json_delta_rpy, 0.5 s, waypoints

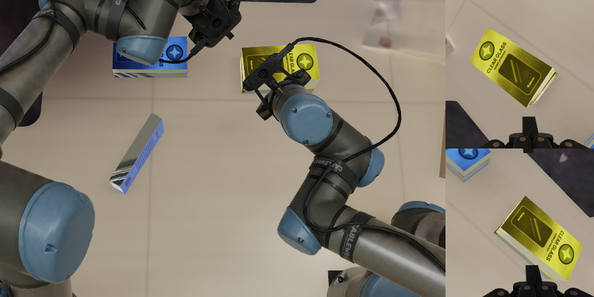R 433 -182 206, 55 0 -84, 59 -71 39, 0. L 555 -77 214, 6 -44 -90, -59 71 -39, 0. Camera 1 -1 1236, 28 -6 -96, -1 -100 6

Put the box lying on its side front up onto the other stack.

{"right": {"position": {"x": -11.8, "y": 36.1, "z": 85.1}, "rotation": {"roll": 13.4, "pitch": 14.1, "yaw": 31.7}}, "left": {"position": {"x": -77.1, "y": 100.9, "z": 82.5}, "rotation": {"roll": 14.4, "pitch": 12.4, "yaw": 32.3}}}
